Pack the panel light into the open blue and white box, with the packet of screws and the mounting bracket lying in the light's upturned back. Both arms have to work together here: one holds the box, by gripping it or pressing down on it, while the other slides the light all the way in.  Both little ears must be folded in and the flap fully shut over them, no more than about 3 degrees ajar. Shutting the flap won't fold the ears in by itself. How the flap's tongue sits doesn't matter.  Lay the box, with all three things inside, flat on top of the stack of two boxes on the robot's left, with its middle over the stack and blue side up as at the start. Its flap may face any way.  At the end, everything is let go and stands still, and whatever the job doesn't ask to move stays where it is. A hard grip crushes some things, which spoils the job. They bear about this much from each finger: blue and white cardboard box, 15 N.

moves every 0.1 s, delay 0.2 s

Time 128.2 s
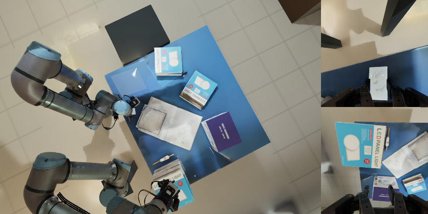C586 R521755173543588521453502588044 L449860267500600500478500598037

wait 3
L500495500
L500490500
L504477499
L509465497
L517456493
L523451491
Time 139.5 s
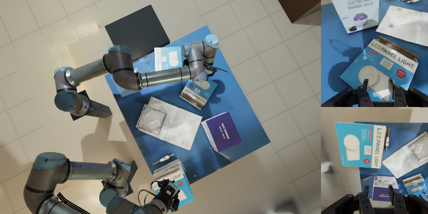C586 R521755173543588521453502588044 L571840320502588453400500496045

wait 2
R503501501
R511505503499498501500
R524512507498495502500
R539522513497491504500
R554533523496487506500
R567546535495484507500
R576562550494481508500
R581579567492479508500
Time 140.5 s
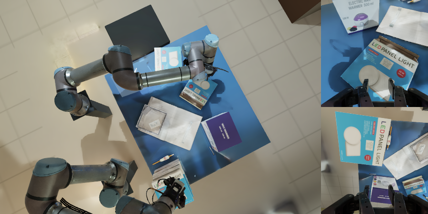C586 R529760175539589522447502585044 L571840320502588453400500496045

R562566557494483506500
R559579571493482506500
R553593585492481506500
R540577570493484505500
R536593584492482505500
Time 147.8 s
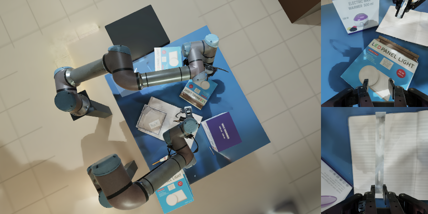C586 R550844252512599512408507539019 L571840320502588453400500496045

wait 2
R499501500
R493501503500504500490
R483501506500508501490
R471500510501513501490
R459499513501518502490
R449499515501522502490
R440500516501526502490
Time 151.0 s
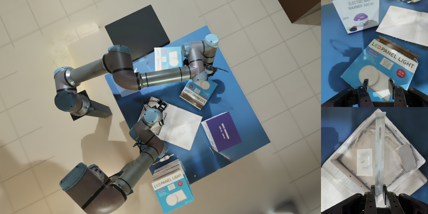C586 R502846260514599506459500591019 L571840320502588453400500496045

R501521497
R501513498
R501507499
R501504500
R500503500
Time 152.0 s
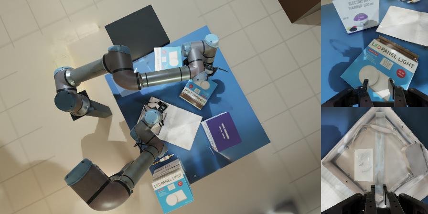C586 R502853259514599506459500591019 L571840320502588453400500496045

R500499500500500500514
R500499500500500500511
R500498500500500500511
R500497500500500500511
R499487499500500500511
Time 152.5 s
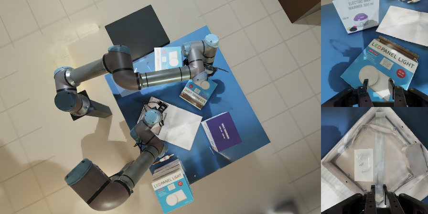C586 R502853259514599506459500591019 L571840320502588453400500496045

R499477498
R495466493
R491460488
R491467489
R493476492
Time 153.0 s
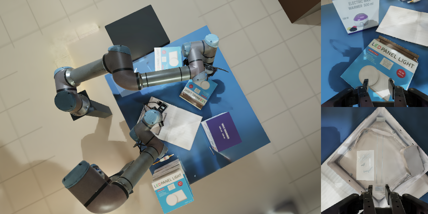C586 R501849258514599506459501591029 L571840320502588453400500496045

R495487495
R498493497
R499497499
R499498499
hold
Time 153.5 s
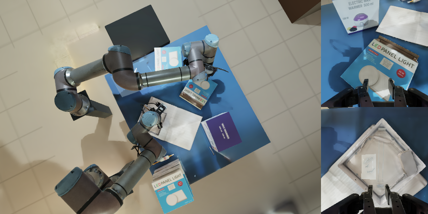C586 R499842256514599506459500591029 L571840320502588453400500496045

hold
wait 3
R499501499500502501500
R495501494501507502500
R490501486501514503500
R483501478501522505500
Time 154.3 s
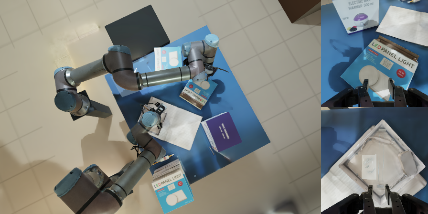C586 R499842256514599506459500591029 L571840320502588453400500496045

R476502470501530507500
R470502463501537508500
R466503459500541509500
R464504458500543509500
R464504459499542509500
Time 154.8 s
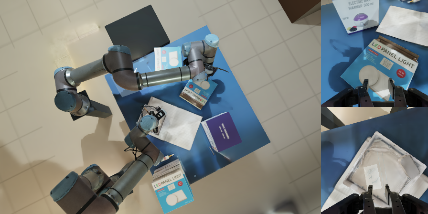C586 R493842249510599504482498598029 L571840320502588453400500496045

R466505462499539508500
R470504468498534507500
R477504475499526505500
R485502484499517503500
R491501491499510502500
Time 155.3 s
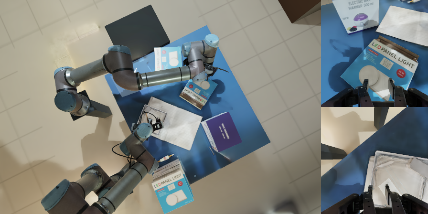C586 R483843237502600501524499597029 L571840320502588453400500496045

R495501495500505501500
R498500498
hold
hold
hold
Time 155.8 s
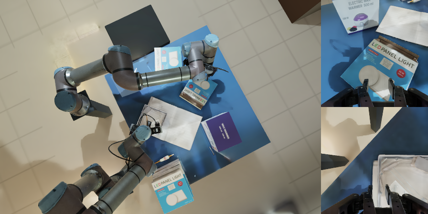C586 R480844234500600500535500594029 L571840320502588453400500496045

hold
R500512500
R500533500
R500543500
R500539500
R500528500
R500516500
R500508500
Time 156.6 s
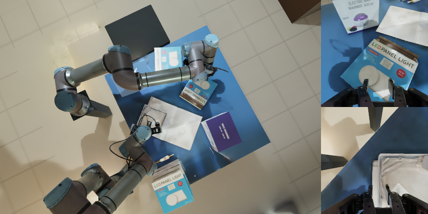C586 R480852234500600500535500594029 L571840320502588453400500496045

R500504500
R500502500
hold
hold
hold
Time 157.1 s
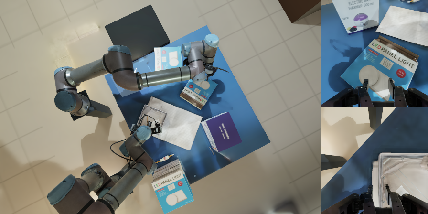C586 R480855234500600500535500594029 L571840320502588453400500496045

R500499500499500500470
R500499500499500500470
R500499500500500500470
hold
R500499500500500500479
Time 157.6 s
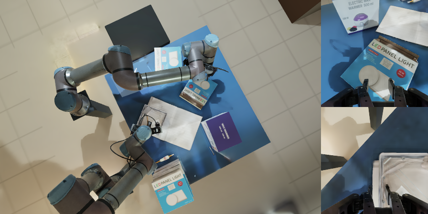C586 R480855234500600500535500594025 L571840320502588453400500496045

R500499500500500500493
hold
hold
hold
hold
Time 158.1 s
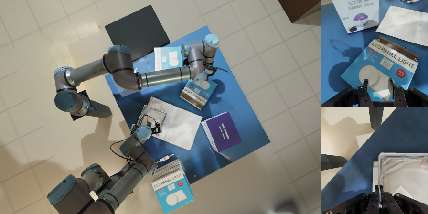C586 R480855234500600500535500594004 L571840320502588453400500496045

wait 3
R500496500
R500493500
R503483501
R506474502
R511468504
R516465505
R514472504
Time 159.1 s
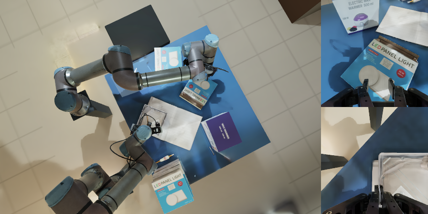C586 R481851234500600500535500594004 L571840320502588453400500496045

R510481503
R506489501
R503495500
R502498500
hold
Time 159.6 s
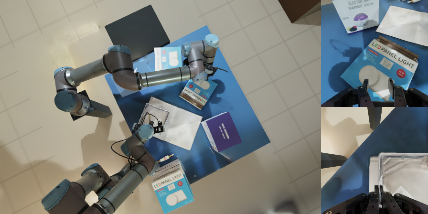C586 R484844235500600500535500594004 L571840320502588453400500496045

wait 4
R506499503500501500497
R523497511499503500497
R548494521498506501497
R576492530497510501497
R599493536496512502497
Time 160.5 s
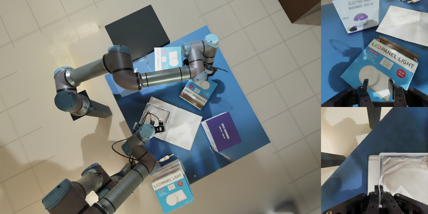C586 R487843236500600500536500593004 L571840320502588453400500496045

R613495538496514502497
R616500535496514502497
R607503528496513502497
R584505520497510502497
R557505512498507502497
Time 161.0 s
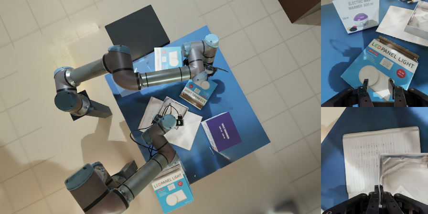C586 R515841247498600496547504588004 L571840320502588453400500496045

R533504507499504501497
R517503503
R508502502
R503501501
hold
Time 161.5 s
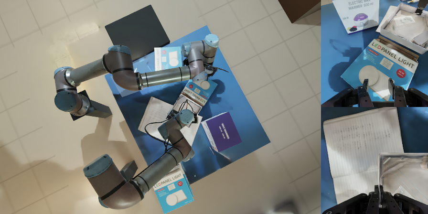C586 R532842251496600495553507585004 L571840320502588453400500496045

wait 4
L500510500
L500528500
L499538500
L499535500
L499526500
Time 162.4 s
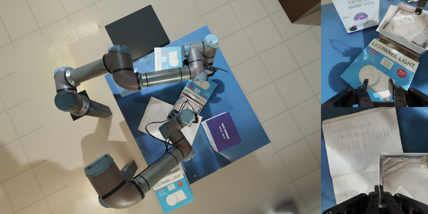C586 R533842251496600494553507584004 L571842320502588453400501496045

L499516500
L499509500
L499505500
L499504500
L499503500
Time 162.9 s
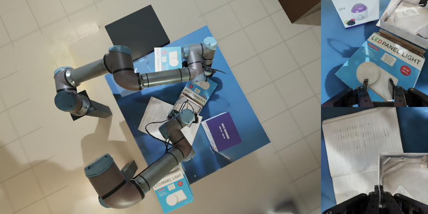C586 R532842251496600494553507584004 L571848320502588453400501496045

hold
hold
hold
hold
hold
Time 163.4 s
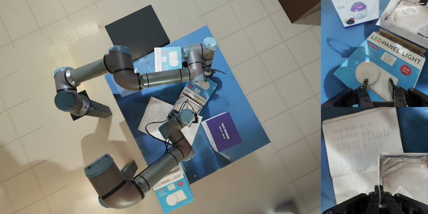C586 R532842251496600494553507584004 L571850320502588453400500496045

hold
L500500500
L500501500
hold
L500502500
L500502500
L500503500
L500503500
L500503500
L500503500
L500503500
L500503500
L500503500
L500502500
L500500500
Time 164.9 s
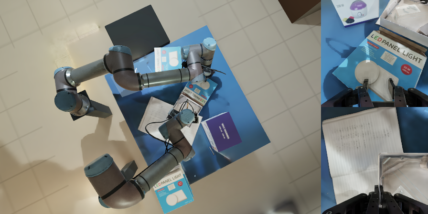C586 R532842251496600494553507584004 L571851320502588453400500496045

hold
L500499500
L499498500
L499497500
L499496500
L499495500
L500494500
L500493500
L501493500
L502493500
L502494500
L501495500
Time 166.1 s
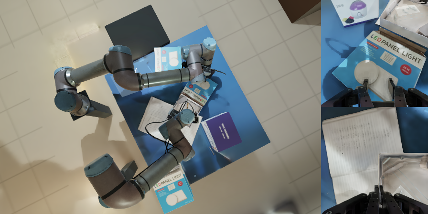C586 R532842251496600494553507584004 L571850320502588453400500496045

L501496500
L501497500
L501497500
L500498500
L500499500
hold
